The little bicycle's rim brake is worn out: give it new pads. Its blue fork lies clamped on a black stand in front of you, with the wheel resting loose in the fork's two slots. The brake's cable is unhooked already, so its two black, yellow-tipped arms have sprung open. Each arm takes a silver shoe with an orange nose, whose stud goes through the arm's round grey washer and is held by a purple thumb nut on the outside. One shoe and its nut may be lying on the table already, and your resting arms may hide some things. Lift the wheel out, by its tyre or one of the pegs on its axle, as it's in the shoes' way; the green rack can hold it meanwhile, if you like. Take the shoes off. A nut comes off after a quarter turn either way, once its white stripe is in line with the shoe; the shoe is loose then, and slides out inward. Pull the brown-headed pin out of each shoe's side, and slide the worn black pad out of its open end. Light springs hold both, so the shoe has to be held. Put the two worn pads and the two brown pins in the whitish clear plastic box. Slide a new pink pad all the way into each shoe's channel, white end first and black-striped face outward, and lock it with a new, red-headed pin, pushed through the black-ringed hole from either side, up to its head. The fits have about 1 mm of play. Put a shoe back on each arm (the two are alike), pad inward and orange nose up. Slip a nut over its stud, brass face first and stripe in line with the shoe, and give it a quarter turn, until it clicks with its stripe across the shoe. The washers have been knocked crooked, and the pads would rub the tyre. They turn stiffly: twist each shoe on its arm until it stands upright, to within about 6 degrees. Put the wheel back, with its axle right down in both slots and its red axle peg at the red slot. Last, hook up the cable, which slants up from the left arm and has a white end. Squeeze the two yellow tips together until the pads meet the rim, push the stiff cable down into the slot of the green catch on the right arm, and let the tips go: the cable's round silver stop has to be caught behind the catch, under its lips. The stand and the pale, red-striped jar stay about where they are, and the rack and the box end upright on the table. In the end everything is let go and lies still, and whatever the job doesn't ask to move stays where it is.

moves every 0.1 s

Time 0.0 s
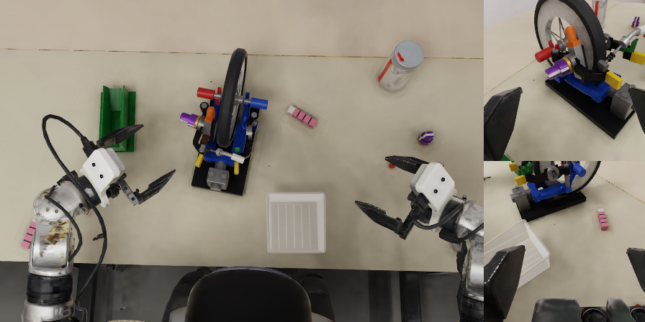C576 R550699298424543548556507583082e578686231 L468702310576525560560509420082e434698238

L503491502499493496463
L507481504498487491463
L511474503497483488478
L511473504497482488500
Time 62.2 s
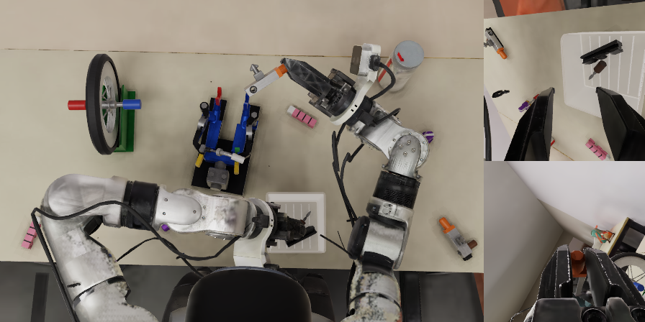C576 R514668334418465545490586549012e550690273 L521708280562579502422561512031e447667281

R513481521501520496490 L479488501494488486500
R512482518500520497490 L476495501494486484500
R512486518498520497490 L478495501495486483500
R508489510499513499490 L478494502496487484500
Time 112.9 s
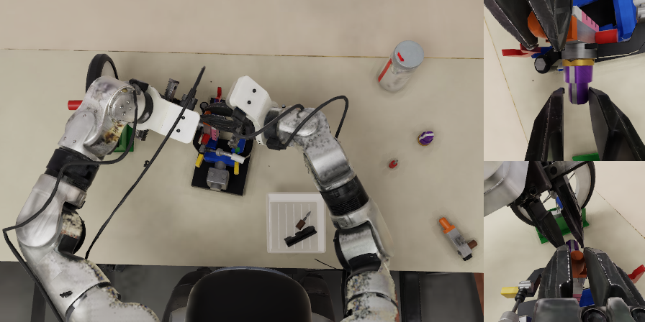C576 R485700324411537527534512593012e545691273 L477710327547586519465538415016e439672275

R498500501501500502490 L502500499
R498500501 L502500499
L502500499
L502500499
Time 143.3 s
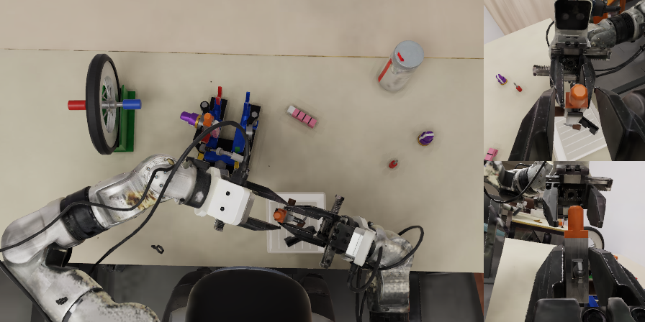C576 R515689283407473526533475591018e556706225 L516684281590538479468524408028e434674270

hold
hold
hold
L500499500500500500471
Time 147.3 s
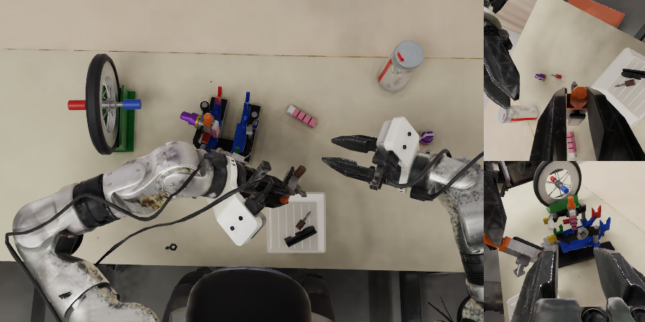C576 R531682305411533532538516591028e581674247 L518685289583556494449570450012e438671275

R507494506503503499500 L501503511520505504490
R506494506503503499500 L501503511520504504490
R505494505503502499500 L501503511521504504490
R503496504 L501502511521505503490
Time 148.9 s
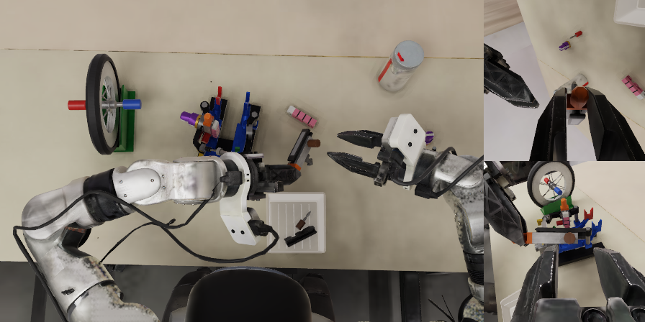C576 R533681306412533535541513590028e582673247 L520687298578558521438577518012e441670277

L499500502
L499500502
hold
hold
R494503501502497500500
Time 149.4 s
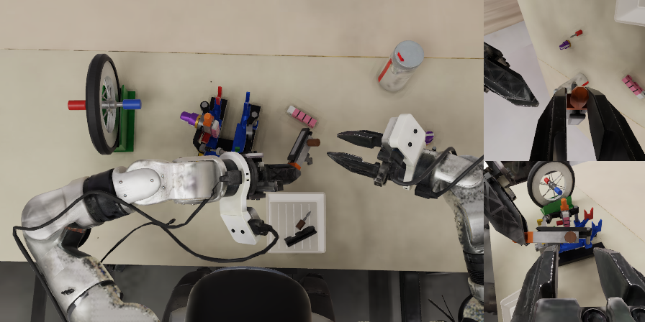C576 R532681306412533535541513590028e581673247 L520686298579558521438577517012e441670277

R490504502504495499500
R488505503505495499500
R492505502503496499500
R492505502502497499500
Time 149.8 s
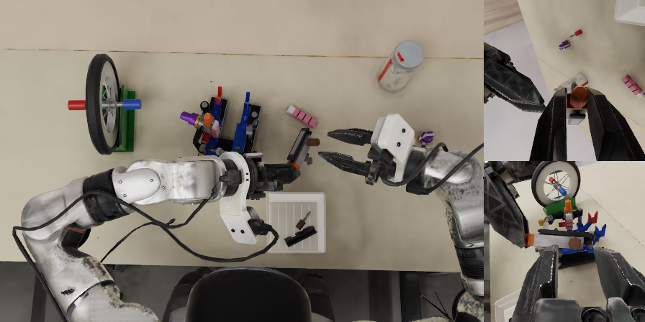C576 R529682307411533532536508593028e580675249 L520687298578558521438577517012e441670277

R492504502502497500500
R491504502
R494503502
R494502502
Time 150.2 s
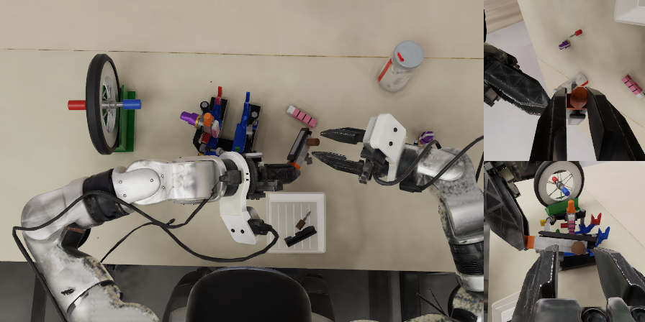C576 R527683307410532530534507594028e580676251 L520687298578558521438577517012e441670277

R493502502
R494502501
R496502500
R498501500
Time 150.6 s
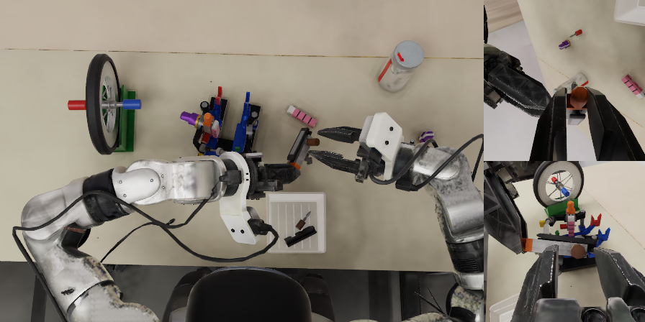C576 R526683308410532530534506594028e579677251 L520687298578558521438577517012e441670277

R498501500
R498500500500499500472
R498500500500499500472
R499500500500499500487
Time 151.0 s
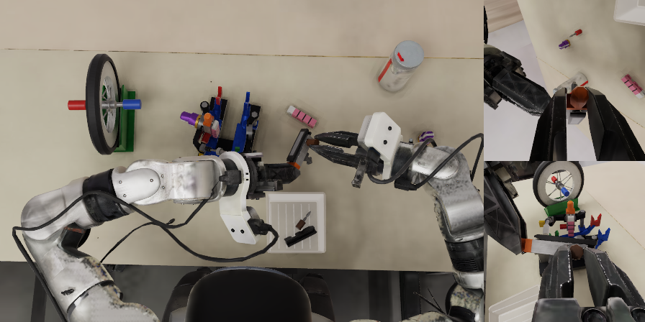C576 R526683308410532530534506594011e579676251 L520687298578558521438577517012e441670277

R500500500500500500490
R500500500500500500490
R500500500500500500490
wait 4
R502497499
R505494499
R510487498
R514482497
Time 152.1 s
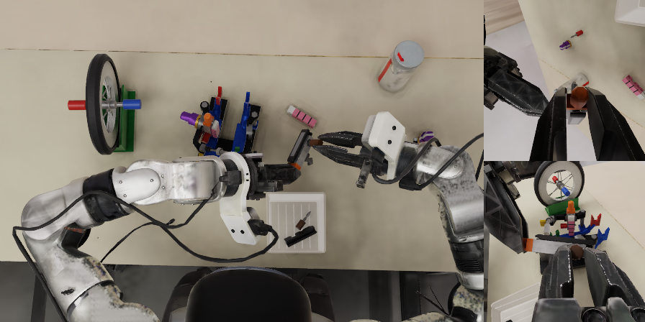C576 R528682308410533529533506594011e580675251 L520687298579558521439577517012e441670277

R517479497
R517478497
R509491484500498500490
R501504471501497498490
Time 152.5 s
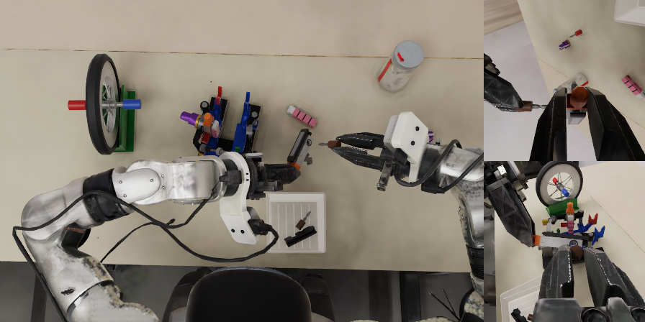C576 R532678304411535529533507594011e582671247 L520687298578558521438577517012e441670277

R495511463502494497490
R491512466504492496490
R490516470504491495490
R491522473503492493490
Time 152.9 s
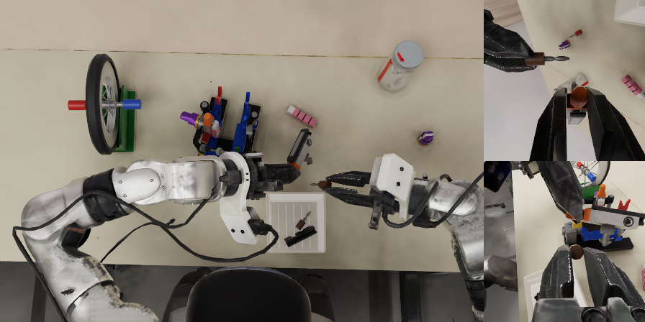C576 R529685292410539521525505597011e583672239 L520687298578558521438577517012e441670277

R491529479503491491490
R490533485503490490490
R489538488501489490490
R489542489500489490490
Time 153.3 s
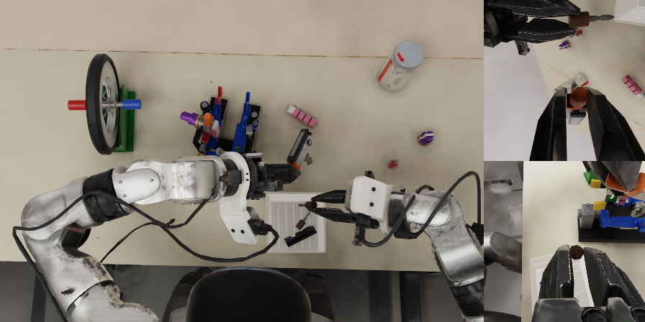C576 R526696287413548512514499599011e582675238 L520687298578558521438577517012e441670277

R490544490499489490490
R492541491499490491490
R496537494499494494490
R498533495499497496490
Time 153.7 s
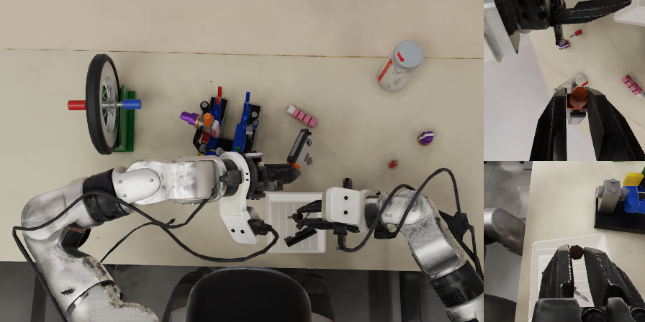C576 R522708285417555503503499600011e580681241 L520687298578558521438577517012e441670277

R499527497499498497490
R500520497
R500516497
R500513498
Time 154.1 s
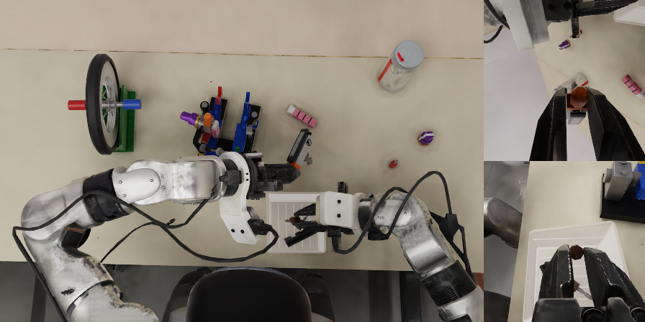C576 R522715285418557502502499600011e579684241 L520687298578558521438577517012e441670277

R500513498
R500512497
R500511497
R500511496
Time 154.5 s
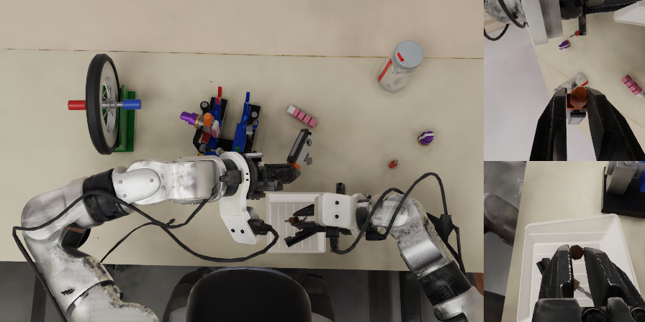C576 R522718285418557503502498600011e578685241 L520687298578558521438577517012e441670277

R500511496
R500508496
R500505497
R500503496
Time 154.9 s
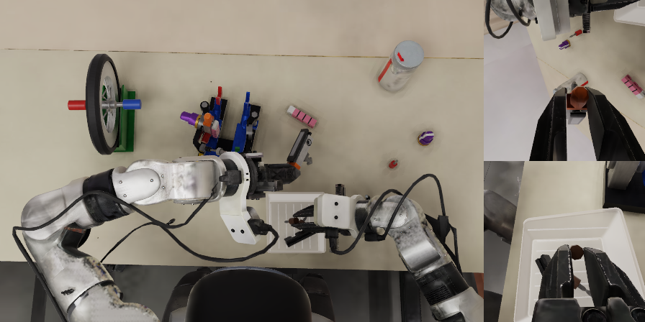C576 R522720285418557503502498600011e578686241 L520687298578558521438577517012e441670277

R500503496
R499502496
R499502497
R499502497
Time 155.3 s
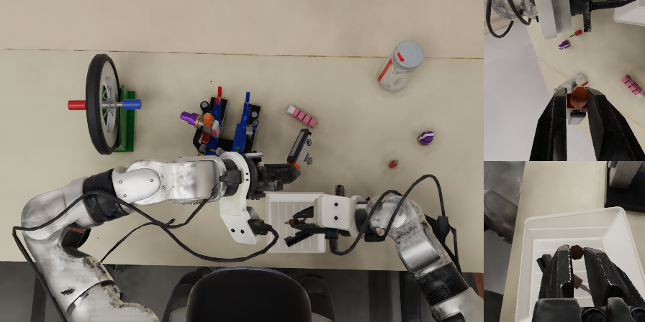C576 R522720285418557502502499600011e578686241 L520687298578558521438577517012e441670277

R500501498
hold
hold
hold
hold
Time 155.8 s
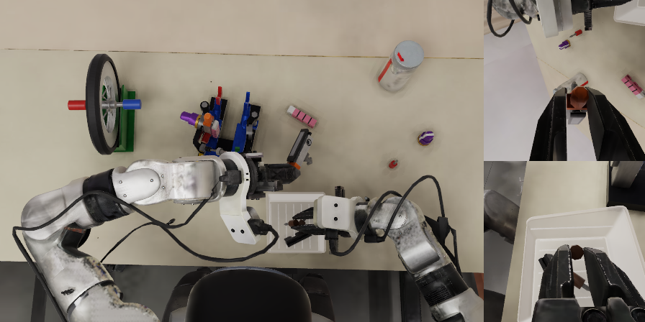C576 R522720284418557502502500600011e578686241 L520687298578558521438577517012e440670277

R500500500500500500518 L491495498493501497490
R500500500500500500518 L481490497486501493490
R500486500500500500515 L476485494480502490490
R500472500 L478483492479503488490
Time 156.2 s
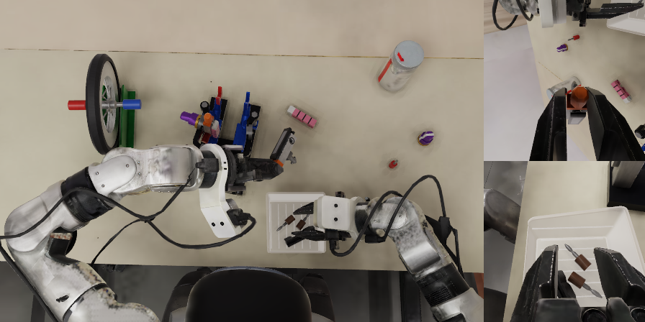C576 R523719284418558501501500600029e578685241 L513684298581557513442582505012e436669273

R499459502501501503500 L482483492480503487490
R497455504503501505500 L484485492481502488490
R498465504502501504500 L490489494486502491490
R498465506504501507500 L494491495488502492490
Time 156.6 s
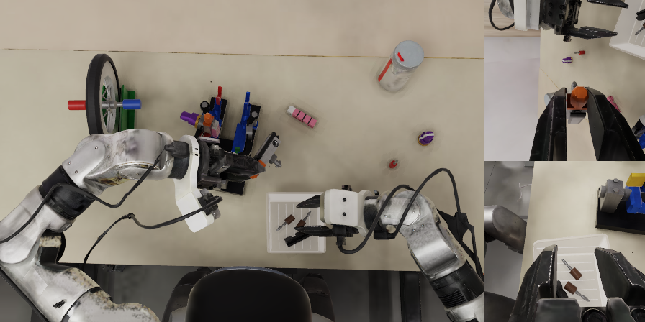C576 R522706285417555503502497600029e581680241 L507681297587549501451587488012e434668270

R498462509506502510500 L495493496487502492490
R498456512509503513500 L495493495486501491490
R499457511509503513500 L496494496486501492490
R500461510507503511500 L497495495487501493490
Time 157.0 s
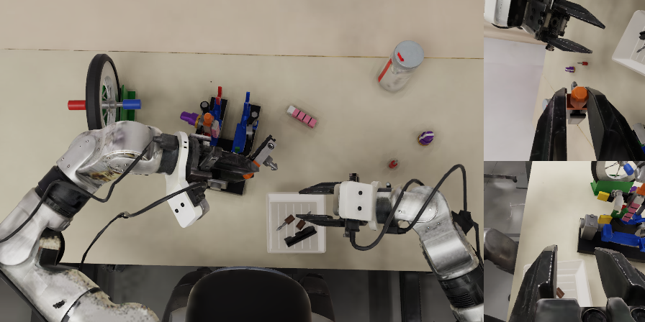C576 R522693288410543510505489599029e581679241 L505679296591542494458587476012e433669270

R500467508506502509500 L497496497489501494490
R500473507505502508500 L498497496491501494490
R500477507504502507500 L499497497492501495490
R500483506503502505500 L500498497494501496490
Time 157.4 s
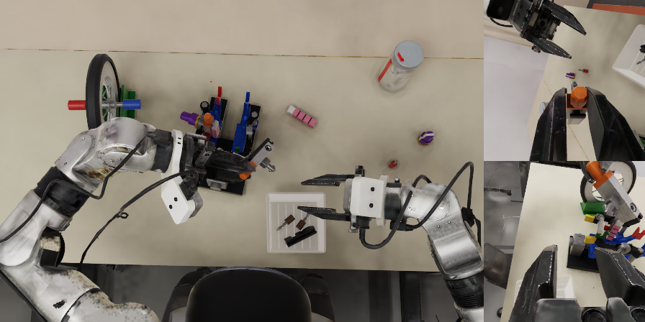C576 R521685289407536513507484598029e581678241 L504678296592537491462587468012e433670269

R501489505502501503500 L499497497489502494490
R501494503 L498496495484502491490
R501496503 L498494495480502488490
R501496503 L498494495479501487490
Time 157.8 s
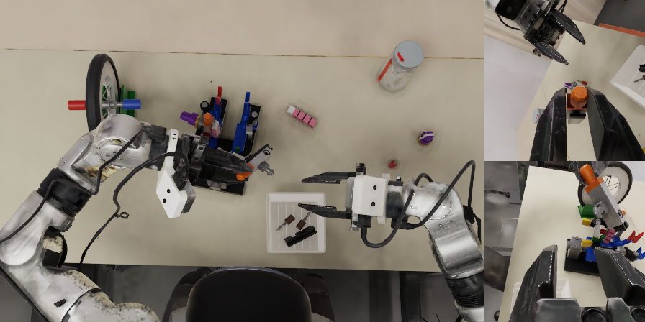C576 R521684290407535513508483598029e581678242 L503678295595527484469582453012e433673269

R501496503 L498494496479501487490
R501497502 L499495496479502488490
R500498501 L500494496479502488490
L500495497479501487490
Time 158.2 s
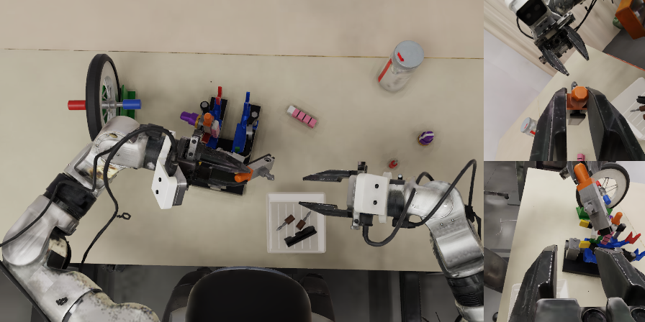C576 R522683290407534514508483598029e581678242 L503677294597510479478572434012e434676268

L499496497479501488490e502515495
L500496497479501488490
L499493498480501488490
L500492497481502487490
